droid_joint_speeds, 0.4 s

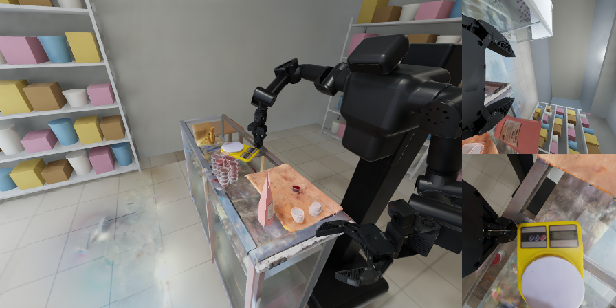R joints 47 -91 -26 -119 -59 65 18, 276 -449 15, 0 0 -100, 63 -77 0, 0. L joints 14 7 27 -127 6 33 -39, 478 330 144, 92 -27 -27, -28 -96 1, 103. Camera 783 530 618, -26 -82 -51, -95 31 0

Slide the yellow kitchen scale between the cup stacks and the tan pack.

[0.18, -0.33, -0.08, 0.18, -0.86, -0.17, -0.61, 1.00, 0.00, 0.00, 0.00, 0.00, 0.00, 0.00, 0.00, 0.00]
